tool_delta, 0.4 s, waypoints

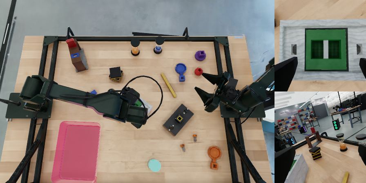R 251 727 275, -84 -4 53, 50 28 82, 80. L -39 808 193, 21 92 32, 79 4 -62, 80. Camera 932, -1 95 31, 100 1 0

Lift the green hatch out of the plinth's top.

L503498544499500497444
